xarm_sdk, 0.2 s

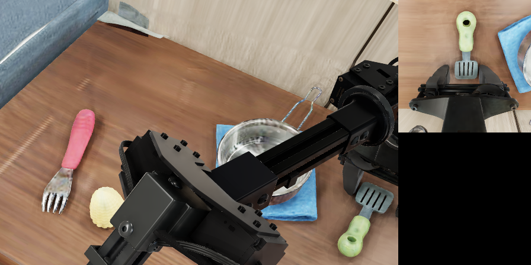R 448 -153 15, 1 0 -100, 1 100 0, 44. Camera 35 -181 579, 54 31 -78, 50 -86 0
arm.set_servo_cartesian([447.6, -152.8, 15.2, -179.8, 0.4, 179.2])
arm.set_gripper_position(759)

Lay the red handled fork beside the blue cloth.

arm.set_servo_cartesian([446.9, -151.0, 16.3, -179.9, 0.2, 179.5])
arm.set_gripper_position(780)
